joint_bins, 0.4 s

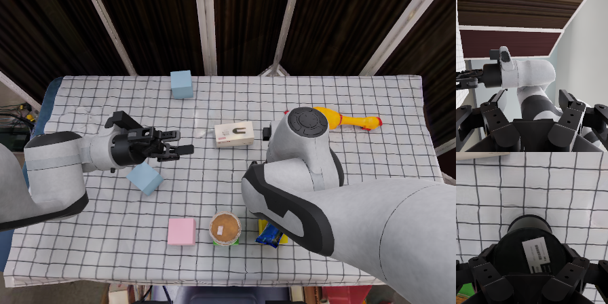R joints -9 4 20 -147 -1 151 -33, 440 -157 108, -1 2 -100, 0 -100 -2, 81. L joints 4 20 8 -134 -88 69 18, 459 73 302, 1 -97 26, 0 26 97, 69. Camera 223 -22 838, 37 -1 -93, 0 -100 1

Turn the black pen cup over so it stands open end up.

130 96 117 140 202 84 68 122 128 128 128 128 128 128 128 209
